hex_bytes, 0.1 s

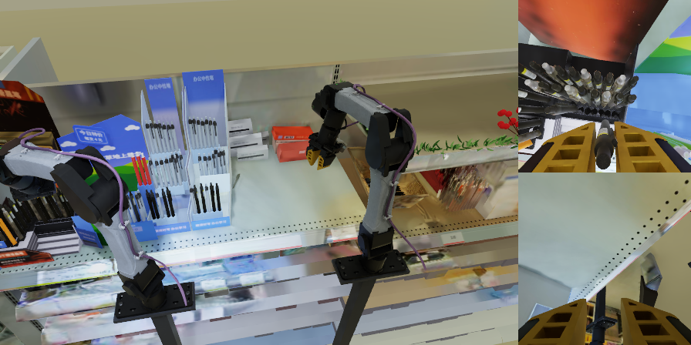R 184 690 835, -25 95 -18, 68 4 -73, 22. L -604 667 691, -16 82 55, 94 -4 33, 10. Camera 1004, 0 66 76, 100 0 0

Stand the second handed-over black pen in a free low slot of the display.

800800800800800800C307F18068287F97FF7EFFFF
